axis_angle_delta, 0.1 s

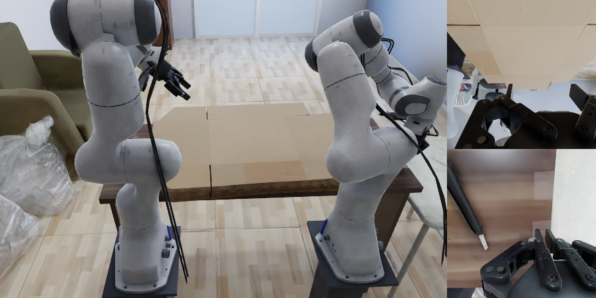R 363 -661 29, 2 0 -100, -2 -100 0, 12. L 493 176 273, 0 -70 -71, 100 1 0, 87. Camera -691 105 895, 80 -4 -60, -5 -100 0

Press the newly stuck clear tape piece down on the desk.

right position: 0.1 0.1 -1.0; rotation: 0.03 0.69 0.72 1.3; gripper: 1.2
left gripper: 8.7
